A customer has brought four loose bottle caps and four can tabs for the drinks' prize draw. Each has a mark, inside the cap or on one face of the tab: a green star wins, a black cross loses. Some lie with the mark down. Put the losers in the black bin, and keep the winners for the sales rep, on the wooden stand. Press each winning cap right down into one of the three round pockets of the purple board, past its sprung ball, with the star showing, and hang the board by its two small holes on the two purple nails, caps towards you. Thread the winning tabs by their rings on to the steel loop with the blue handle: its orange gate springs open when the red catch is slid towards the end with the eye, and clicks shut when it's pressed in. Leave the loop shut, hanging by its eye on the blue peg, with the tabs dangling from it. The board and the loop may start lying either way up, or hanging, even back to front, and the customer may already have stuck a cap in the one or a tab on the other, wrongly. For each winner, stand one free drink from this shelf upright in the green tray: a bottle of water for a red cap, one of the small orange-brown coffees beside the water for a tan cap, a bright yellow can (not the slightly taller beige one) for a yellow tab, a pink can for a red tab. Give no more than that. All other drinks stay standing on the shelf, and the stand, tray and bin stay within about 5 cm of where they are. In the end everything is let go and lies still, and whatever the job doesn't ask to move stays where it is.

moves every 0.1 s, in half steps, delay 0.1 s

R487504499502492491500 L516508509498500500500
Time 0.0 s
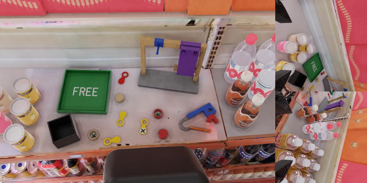C561 R629650314461559571588500548103e612650208 L360650319543557570586500448104e368663224

R475508497505484485500 L533516517497500503500
R452520494508472470495 L567530534493500504491
R435526494511460457495 L590542545491498504491e495500515
R423528493512454452491 L604544552490500508486e491498531
R423530493512454452493 L604546551490500508490
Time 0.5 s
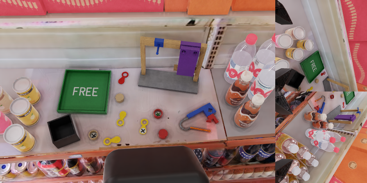C561 R618654313461565566570474567099e610653204 L373657327539562568587498451097e368663227

R423530495512454454492 L608544552492502508487
R425530496512454454495 L606538554492502508491
R427528496513452456493 L605544556490498508488e472432549
R428528498511452457495 L618554560485498507491e472418558
R433528501511450457492e508490506 L635562564483498508487e473406570
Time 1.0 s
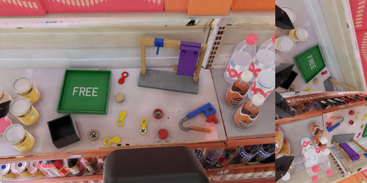C561 R599661312465574558518445581089e607657203 L395668339535569564587500452080e364657238

R433526503511448459494e515482513 L644570566479496509491e476396585
R437530504507448459492 L646578566477494507488e484394604
R438528506507446459495 L641586563475494508491e497400622
R441528509508444461493 L628588551476498510487e512414628
R443526511508444461495 L612578542479502509491
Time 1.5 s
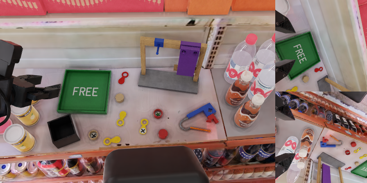C561 R582668313469582549457442570079e612653209 L425680355529577557590499456063e361637258

R443526513506444464492 L605564546485500507488
R443526513507442466494 L603560547486500509491
R448526514507442466492 L604560544486502509488
R450524515505442466494 L605558546487500507491
R451524517505440468492 L605560546487500507488
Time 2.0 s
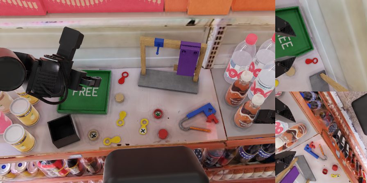C561 R568675316475588540413461531069e621646227 L451694369523584548591499458047e373624288

R451526517504438470495 L603558547487500507491
R453526517502438471493 L577544534489500507492
R453526519502438471495 L552532521493502506495
R453526519500438473492 L525518511
R455526518500438473494 L510508500
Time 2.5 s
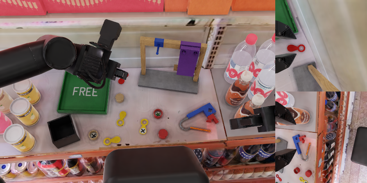C561 R556681321480593530404487475059e623634254 L470704378519589542591500458035e392621308

R460528521501436475492
R460526523499434478494
R463524525497436478493
R461524527498436480495
R463524529496436482492
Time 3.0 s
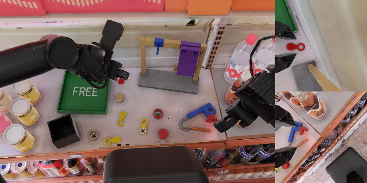C561 R547688327486597519434505425049e613623281 L471704378519589541591500458034e393621309

R463524529496434484494
R469520536498426482492e458460540
R468522542495412479495e461456529
R465524547493400477493e462446521
R463522547490386474495e461440517
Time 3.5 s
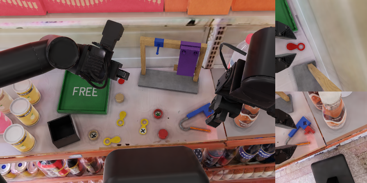C561 R540695334487598513467508406039e605618292 L471704378519589541591500458034e393622309

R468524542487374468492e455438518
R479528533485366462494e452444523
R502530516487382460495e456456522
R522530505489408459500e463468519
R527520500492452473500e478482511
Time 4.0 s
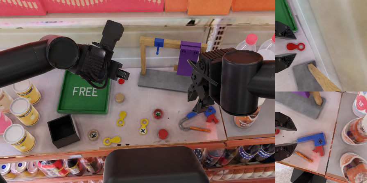C561 R531699343493600503534505406030e598611296 L471704378519589541591500458034e393622309

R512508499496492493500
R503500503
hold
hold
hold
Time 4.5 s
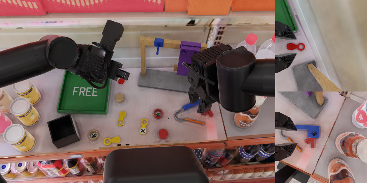C561 R533701344500600500545500411030e596609297 L471704378519589541591500458034e393622309

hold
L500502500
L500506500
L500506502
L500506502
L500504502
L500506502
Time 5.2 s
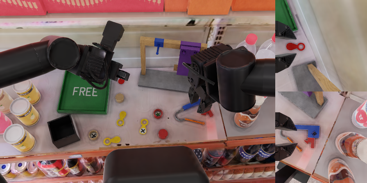C561 R533701344500600500545500411030e596609297 L471705378519589541591500458034e393622309

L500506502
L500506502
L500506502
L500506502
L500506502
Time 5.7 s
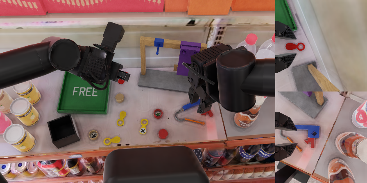C561 R533701344500600500545500411030e596609297 L471707378519589541591500458034e393623309

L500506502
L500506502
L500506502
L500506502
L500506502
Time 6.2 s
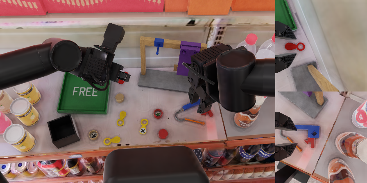C561 R533701344500600500545500411030e596609297 L471708379519589541591500458034e394623310

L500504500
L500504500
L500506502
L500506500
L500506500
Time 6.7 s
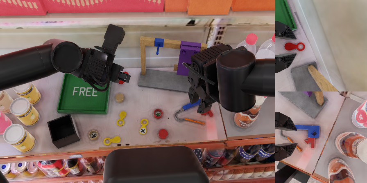C561 R533701344500600500545500411030e596609297 L471710379519589541591500458034e394624310

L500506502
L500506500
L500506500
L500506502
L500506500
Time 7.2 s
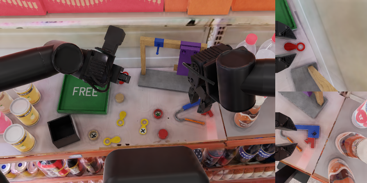C561 R533701344500600500545500411030e596609297 L471711379519589541591500458034e394625310

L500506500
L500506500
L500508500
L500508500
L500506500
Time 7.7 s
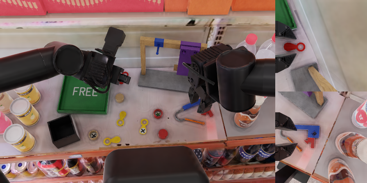C561 R533701344500600500545500411030e596609297 L471713379519589541591500458034e394625310

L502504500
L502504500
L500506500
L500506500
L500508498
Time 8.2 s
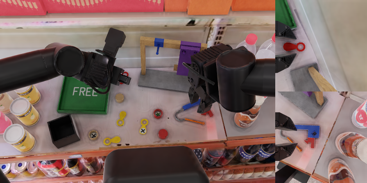C561 R533701344500600500545500411030e596609297 L471714379519589541591500459034e394626311

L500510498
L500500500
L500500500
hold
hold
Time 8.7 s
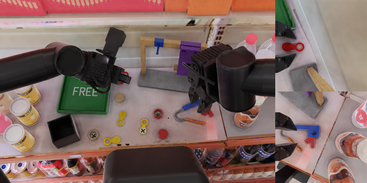C561 R533701344500600500545500411030e596609297 L472714380519589542591500458034e395626311

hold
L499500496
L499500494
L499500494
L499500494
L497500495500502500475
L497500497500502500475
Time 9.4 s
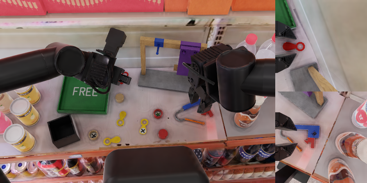C561 R533701344500600500545500411030e596609297 L472714379519589541591500458031e394626311

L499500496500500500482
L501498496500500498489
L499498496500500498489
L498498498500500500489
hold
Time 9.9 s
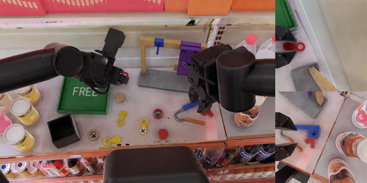C561 R533701344500600500545500411030e595609298 L471713379519589541591500458021e394626310

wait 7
R497504507 L500482498
R493508516500502500500 L497464497
R485520532500508502500 L498454498
R479530542500510502500 L498454498
R486542528 L498472498
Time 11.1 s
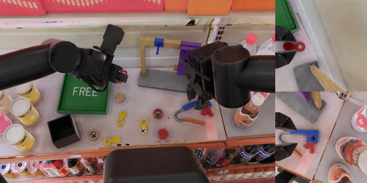C561 R531703348500600500542500409030e593610300 L471707377519589541591500458021e393623309

R494552510 L498488502
R500546500
R502538498
R502526500
R502518500e493498504
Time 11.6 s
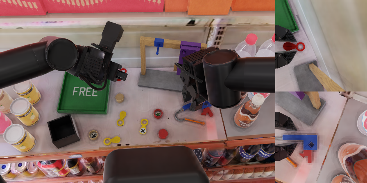C561 R530713351499600500541500409030e590615305 L471705377519589541591500458021e392622308

R500508500500500500476e494494501
R502500502502500500476
R502502502502502500483
R502502500500502500492
R502502500500500500492
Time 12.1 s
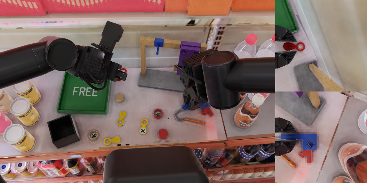C561 R530714351499600501541501409014e589614305 L470705377519589541591500458021e391622307

R500502500500500500492
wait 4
R502490498 L499492494504508491490
R502476498 L497484488506516482490
R493456497498510502490 L490470476509528467490
R485442499499522506490 L489458468515538456490
R475452497499538515490 L477456462516540451490
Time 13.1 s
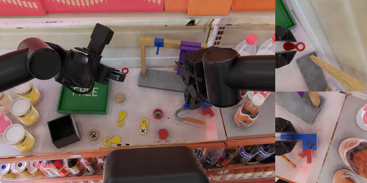C561 R530709349499600499535499406014e589613304 L471699374543580541580488441021e382625299

R468468493498552519490 L479458460515542449490
R465478489497560521490 L477460460512540452490
R460478488497562521490e500522508 L479464460511538457490
R460478486495562522490e500520508 L477462462511538459490
R461476490493562522490 L477464460511540459490
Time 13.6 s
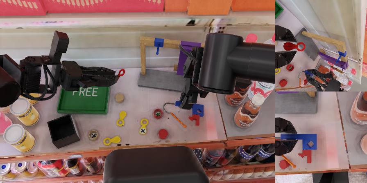C561 R521703346481598500484497401014e590616305 L469685363586546523538472412021e367636281

R463478492491562523490 L473454453510546455490
R466480493489562523490 L471444443512554452490
R466480493485564524490e525486476 L473444445511554459490
R474484494482564522490e534484468 L479444445510552463490
R480484494482560520490 L489456459508538472490
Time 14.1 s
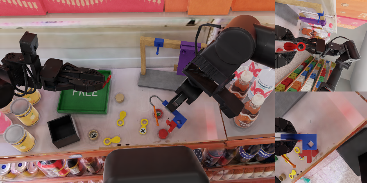C561 R511698342463593504440480423014e593619304 L463670349598509484487477404021e368641282

R475486487478558521490 L494474475504526483490
R472486484477558524490 L497488488500514492490
R471486482475556524490
R471486480473554525490
R471488480471552527490
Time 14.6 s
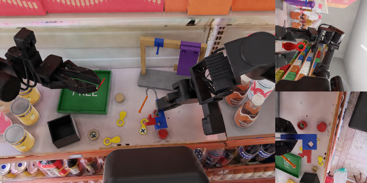C561 R502693339447584511416450478014e604622294 L460662342593495464463485408021e372642289

R470488478467550528490
R468488478465548526490
R467486479465548526490
R466486477463546529490
R466484477461544529490
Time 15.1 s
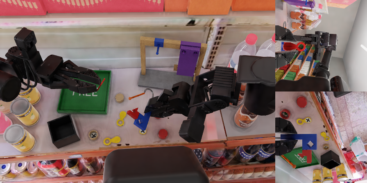C561 R493689335433572515435432534014e611628287 L461662343593495464463484408021e372642289

R467482479461542529490
R465482479461540529490
R465482481460540532490
R467482481460540532490
R469484480459538530490
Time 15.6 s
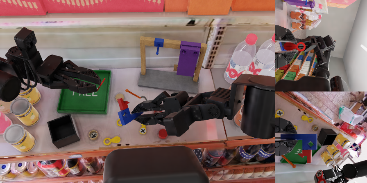C561 R484684331421557520477442578014e613631284 L461662343593495464463484408021e372642289

R476486485472526521490
R483490489483518514490
R490494494492508508490
R495498497
R498496500
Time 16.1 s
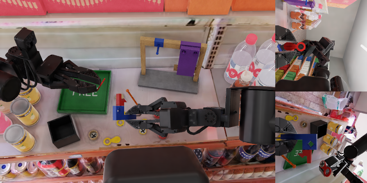C561 R479682328417550524501457590014e613633285 L461662343593495464463484408021e372642289

R498496500
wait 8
L493506495506500509490
L486514493510500518490
L468522487520502536490
L457532481526504552490
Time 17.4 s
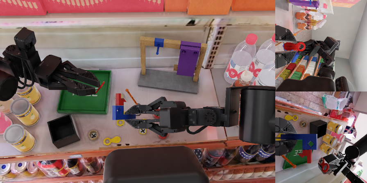C561 R479682328417550524501457590014e613633285 L459666341592507463464485408021e371641287

L451524482531504555490
L450526480533506554490
L451524482533506554490
L450526480533506556490
L452526480533506556490
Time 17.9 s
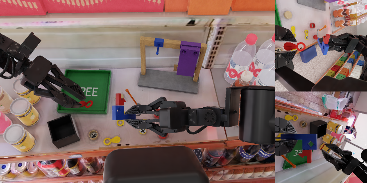C561 R479682328417550524501457590014e613633285 L445677336572561467466490407021e366633278

L452526478533506556490
L452526478531508557490
L454528478531508555490
L456530477531508555490
L455532475529508555490
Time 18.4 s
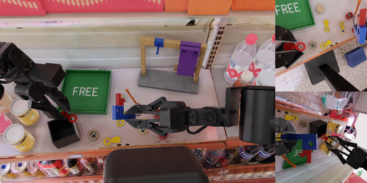C561 R479682328417550524501457590014e613633285 L431687331527595487464497407021e364631271

L471522480521506538490
L484514485512506524490
L490506494507502513490
L501502496
hold
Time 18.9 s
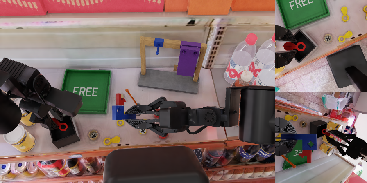C561 R479682328417550524501457590014e613633285 L425691328500600499462500408021e364631270

hold
hold
L498510502
L498518502
L498536500
L498550500500502500490
